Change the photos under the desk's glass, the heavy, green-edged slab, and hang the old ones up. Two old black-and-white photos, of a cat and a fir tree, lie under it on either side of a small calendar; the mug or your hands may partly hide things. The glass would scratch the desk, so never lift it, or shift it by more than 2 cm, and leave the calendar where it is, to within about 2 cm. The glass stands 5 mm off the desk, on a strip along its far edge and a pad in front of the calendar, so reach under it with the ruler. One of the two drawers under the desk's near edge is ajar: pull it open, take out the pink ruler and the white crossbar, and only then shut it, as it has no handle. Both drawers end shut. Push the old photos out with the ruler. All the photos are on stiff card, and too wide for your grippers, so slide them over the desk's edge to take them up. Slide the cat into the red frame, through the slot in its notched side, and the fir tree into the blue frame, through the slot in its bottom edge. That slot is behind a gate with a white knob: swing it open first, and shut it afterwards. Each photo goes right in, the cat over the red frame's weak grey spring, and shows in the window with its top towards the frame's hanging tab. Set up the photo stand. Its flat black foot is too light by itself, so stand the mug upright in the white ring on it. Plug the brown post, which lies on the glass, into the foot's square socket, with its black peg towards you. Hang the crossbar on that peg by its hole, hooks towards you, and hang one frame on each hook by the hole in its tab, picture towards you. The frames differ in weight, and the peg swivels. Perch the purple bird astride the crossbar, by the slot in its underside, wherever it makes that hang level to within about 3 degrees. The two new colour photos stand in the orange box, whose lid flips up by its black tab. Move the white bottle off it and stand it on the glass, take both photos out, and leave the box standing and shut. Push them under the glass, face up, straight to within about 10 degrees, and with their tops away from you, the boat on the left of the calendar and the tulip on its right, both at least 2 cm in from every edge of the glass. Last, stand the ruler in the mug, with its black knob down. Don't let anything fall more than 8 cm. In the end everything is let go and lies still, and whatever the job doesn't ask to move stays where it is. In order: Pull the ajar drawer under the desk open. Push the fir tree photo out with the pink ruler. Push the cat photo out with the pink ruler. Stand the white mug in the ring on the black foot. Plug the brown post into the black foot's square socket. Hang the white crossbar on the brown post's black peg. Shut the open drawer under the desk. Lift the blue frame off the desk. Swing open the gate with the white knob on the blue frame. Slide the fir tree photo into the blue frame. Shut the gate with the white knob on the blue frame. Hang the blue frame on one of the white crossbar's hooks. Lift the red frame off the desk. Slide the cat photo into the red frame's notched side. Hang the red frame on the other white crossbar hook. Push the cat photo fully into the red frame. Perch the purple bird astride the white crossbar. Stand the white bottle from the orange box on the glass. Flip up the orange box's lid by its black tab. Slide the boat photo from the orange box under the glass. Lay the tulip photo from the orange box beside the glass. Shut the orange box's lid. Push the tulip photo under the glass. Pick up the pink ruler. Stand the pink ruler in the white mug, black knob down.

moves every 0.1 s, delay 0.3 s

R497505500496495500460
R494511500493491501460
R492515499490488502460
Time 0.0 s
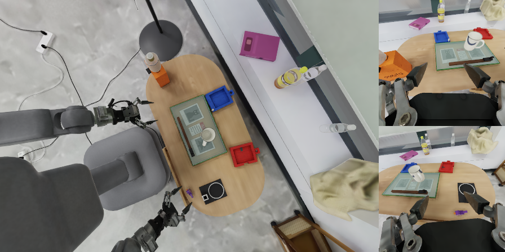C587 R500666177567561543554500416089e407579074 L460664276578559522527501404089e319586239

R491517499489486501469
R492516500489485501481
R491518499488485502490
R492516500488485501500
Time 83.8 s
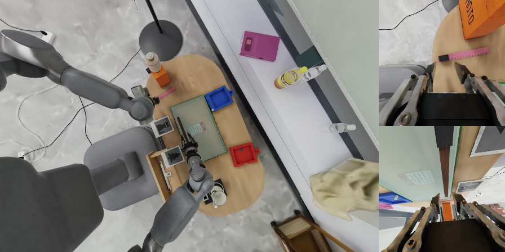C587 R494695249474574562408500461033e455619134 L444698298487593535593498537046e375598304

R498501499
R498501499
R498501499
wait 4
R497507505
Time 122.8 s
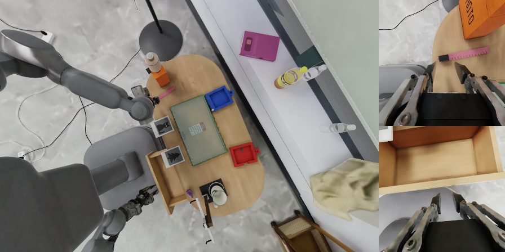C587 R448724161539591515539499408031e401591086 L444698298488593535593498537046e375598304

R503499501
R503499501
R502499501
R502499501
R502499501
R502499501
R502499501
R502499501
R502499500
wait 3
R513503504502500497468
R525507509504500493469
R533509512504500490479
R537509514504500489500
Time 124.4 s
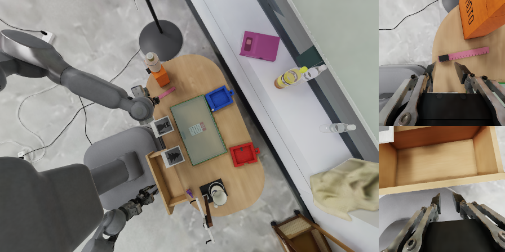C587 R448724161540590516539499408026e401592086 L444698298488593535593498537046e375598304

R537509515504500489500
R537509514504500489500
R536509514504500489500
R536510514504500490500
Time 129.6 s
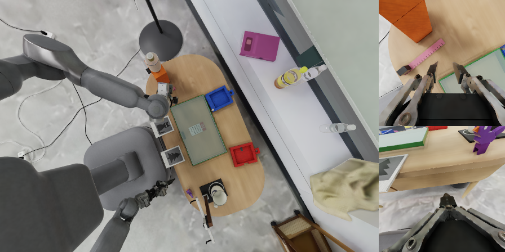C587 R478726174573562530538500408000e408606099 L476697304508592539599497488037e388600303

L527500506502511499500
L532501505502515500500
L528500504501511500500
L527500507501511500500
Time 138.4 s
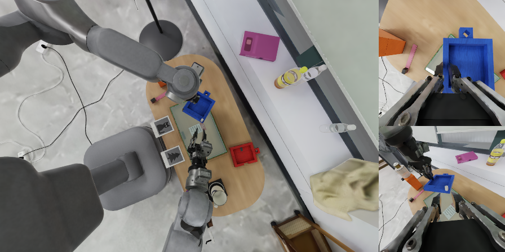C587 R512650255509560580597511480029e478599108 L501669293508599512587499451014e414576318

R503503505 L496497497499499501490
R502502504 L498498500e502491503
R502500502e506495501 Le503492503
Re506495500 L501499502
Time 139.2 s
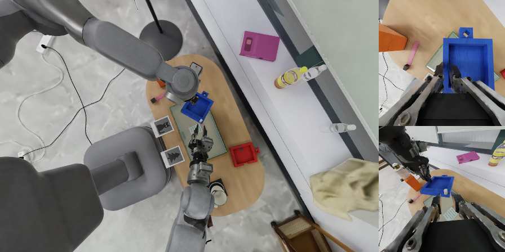C587 R513651259508560580598512481029e483597110 L499668292506599512588500453014e415571320

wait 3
R500507506
R501512511500500501500
R500510510
R501507509e510496508
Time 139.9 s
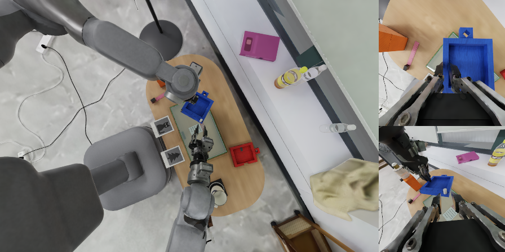C587 R513651259509560580598511481029e483597111 L499668292506599512588500453014e415571320

R501506509e512494508
R501507507
R500505505
R500504505
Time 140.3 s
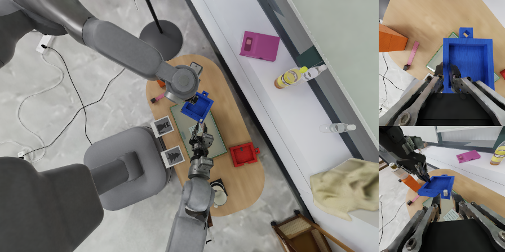C587 R514655263508560580597513481029e485597114 L499668292506599512588500453014e415571320

R501504506
R500504507e509495507
R500504507e510494507
R501504504
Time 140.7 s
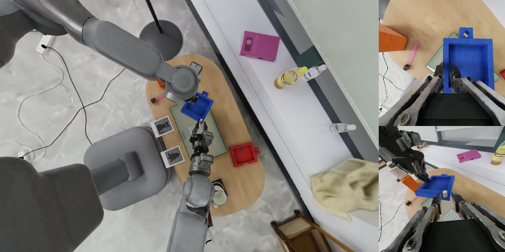C587 R514657264508560580597512481029e487597116 L499668292506599512588500453014e415571320

R500502502
R499500502
hold
hold
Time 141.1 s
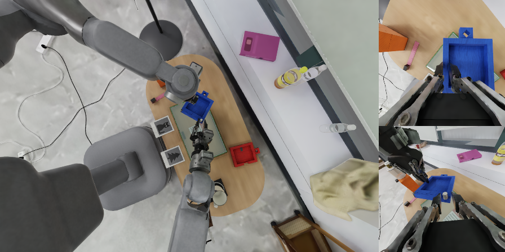C587 R514658266508560580597512481029e489596118 L499668292506599512588500453014e415571320

hold
R499500501500500501479
R500500500500500501479
R500500500500500500485
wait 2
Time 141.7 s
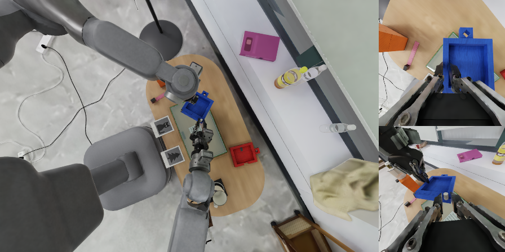C587 R514658267508560580597513481017e489596119 L499668292506599512588500453014e415571320

hold
R500500500500500500505
hold
R492495490
R483490480
R474487477
R470487479
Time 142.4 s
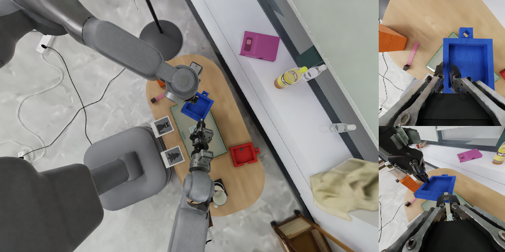C587 R514658266508560580597513481012e489595117 L499668292506599512588500453014e415571320

R477491487e499490483
R474492491e500491487
R467491492
R471493494
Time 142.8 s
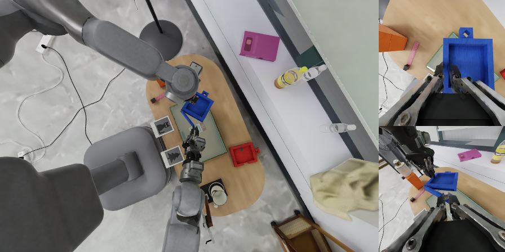C587 R506654258509560579597512480011e486593109 L499668292506599512588500453014e415571320

R467494499
R463494501
R466495503e501499500
R468496507e504500505
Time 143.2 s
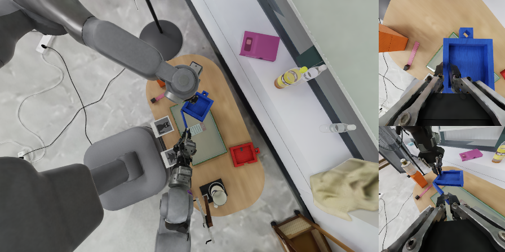C587 R497651255510560579597512480012e485591105 L499668292506599512588500453014e415571320

R472497508 L500500498
R471497510 L500500498
R478498508 L500500498
R481498508e505500508 L500500497
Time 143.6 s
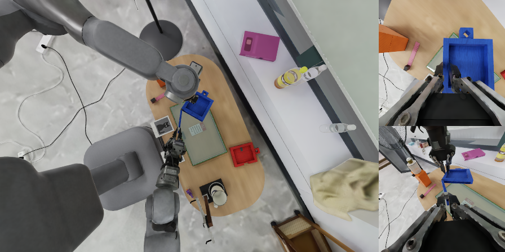C587 R487650256510560579597512479011e484592105 L499668293506599512588501453014e415571320

R484499507e508499508 L500499497
R485499507 L500499498
R488499506 L500500498
R489499506 L500500498
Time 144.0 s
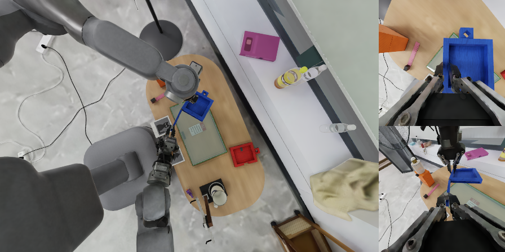C587 R480649258509560579597512480012e484594108 L499668293506599512588500453014e415571320

R489499506e507498508 L500499498
R489499506e509497508 L500499498
R491499505 L500500498
R494499503
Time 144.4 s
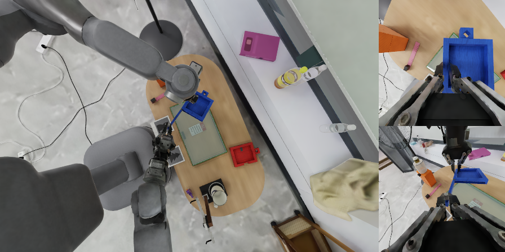C587 R477649260509560579597512480012e485595110 L499668293506599512588500453014e415571320

R496499502
R497499501
R497499501
R497499501
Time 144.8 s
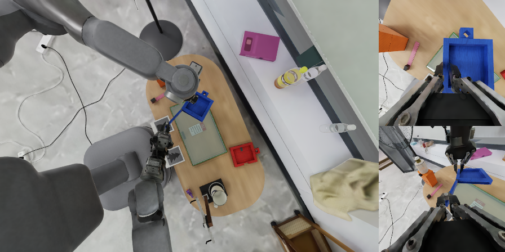C587 R475649261508560579597512480012e487594112 L499668292506599512588500453014e415571320

R497499501
R497499501
R497499501
R498499501
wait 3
R499500500500500500514
R499500500500500500514
R500500500500500500511
R502502499
R503502499
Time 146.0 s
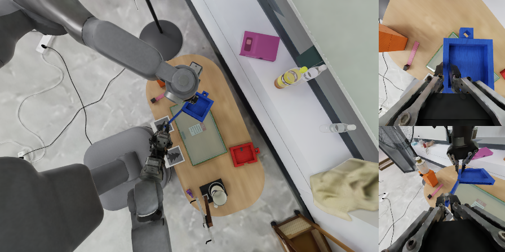C587 R474649262508560580597513481017e487594112 L499668292506599512588500453014e415571320

R503502499
R503502499
R502493485
R500484471
R495492465503505504500
R491505465507509508500
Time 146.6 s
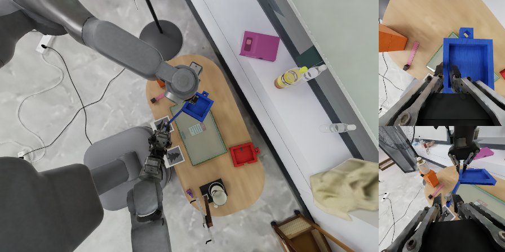C587 R473648261507560580597513481024e487594111 L499668292506599512588500453014e415571320

R492513473504506507500
R490518474503506508500
R491516473507509509500
R491519474504507507500
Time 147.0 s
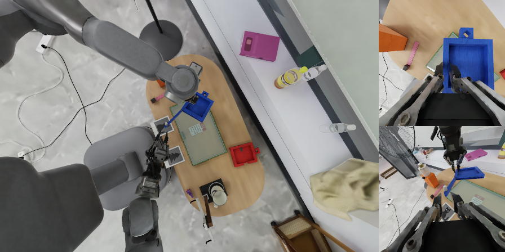C587 R472645250509555583595521475024e482588098 L499668292506599512588500453014e415571320

R490521472503507508500
R490518471507509510500
R490521473503507508500
R490522472503507507500
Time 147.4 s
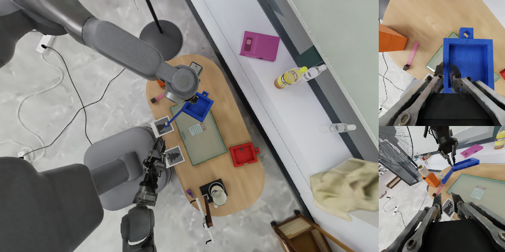C587 R469650241512548587589534469024e476586090 L499668292506599512588500453014e415571320

R490518471507509509500
R490521473503506508500
R490521473503507508500
R491518471507510509500
